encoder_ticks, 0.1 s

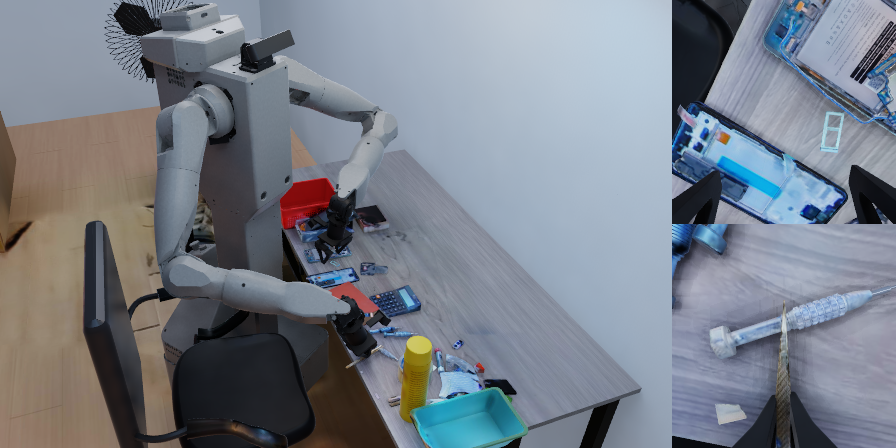R joints -27 -37 40 80 11 -41 61, 615 -201 18, 14 32 -94, 92 -40 0, 8. L joints 45 47 -86 -120 -36 -21 79, 301 71 63, -17 -5 -98, 8 99 -7, 77. Camera 1248 -1262 1309, -47 68 -56, 82 57 0
1741,1627,2501,2957,2168,1586,2738,8,2563,2578,1064,687,1641,1807,2950,77

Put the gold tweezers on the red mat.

1749,1636,2485,2955,2186,1585,2746,0,2522,2672,1100,666,1716,1910,2911,77
